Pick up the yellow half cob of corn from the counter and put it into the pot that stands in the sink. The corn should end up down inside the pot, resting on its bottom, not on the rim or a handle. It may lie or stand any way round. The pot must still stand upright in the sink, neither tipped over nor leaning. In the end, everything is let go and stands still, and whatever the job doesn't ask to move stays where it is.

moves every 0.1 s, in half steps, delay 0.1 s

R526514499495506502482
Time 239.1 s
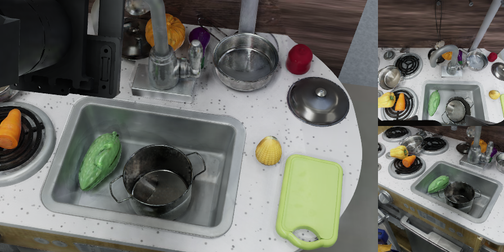C555 R474598335511567574599500485073

R554530500492512503482
R558534501490512503492
R561548503488512504509
R561556504485510505500
R567562505484512507500
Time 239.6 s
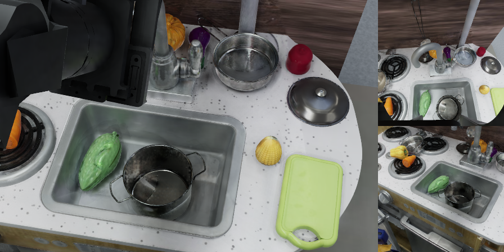C555 R485601335518569570597501474057

R555554502485508505500
R552554503485508505500
R554552504487508506500
R568558507486512508500
R555546507490510505500
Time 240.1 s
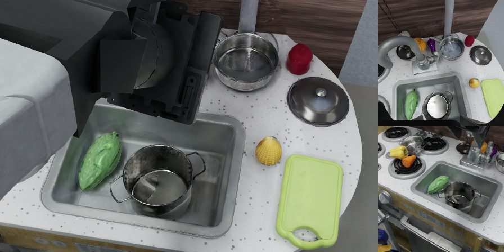C555 R499613334523577560593502462057

R554546510490508505500
R556546511490508505500
R568554514488512504500
R557550507490510505500
R553554508488510504500
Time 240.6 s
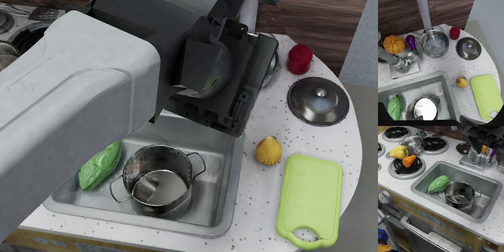C555 R510620336525581553589502455057

R553556512488512504500
R560558517488514504500
R554558510488514504500
R542552508488512502500
R531544508491512501500
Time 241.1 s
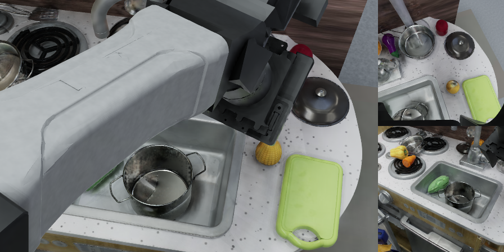C555 R519629338526585546586502449057

R526540510493510502500
R523538507493510502500
R519534505494510504500
R518532503495510502500
R516530502495510502500
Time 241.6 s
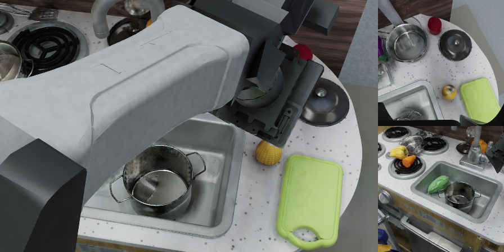C555 R522634340527586543584501446057

R516532502493508502500
R516532502492508503500
R515528500494508504500
R510524495495506502500
R505520493495506502500
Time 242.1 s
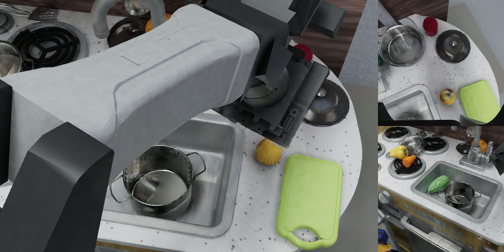C555 R524636341528586542583501444057

R504520495495504502500
R504520495495504502500
R502520494495504502500
R502518494
R501512496
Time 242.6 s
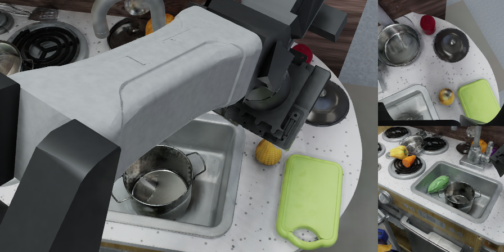C555 R524638341528587540582500442057

R501506496
hold
hold
hold
hold
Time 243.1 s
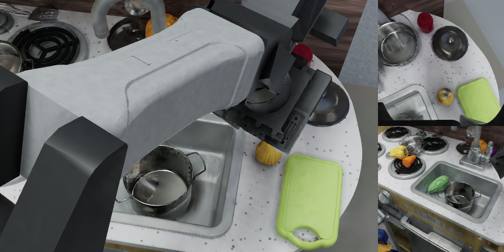C555 R524639341528587539581500442057

hold
R509518504
R517532507
R522542511
R518534509
R513524511
R509514514505496498500
R509514516503496497500
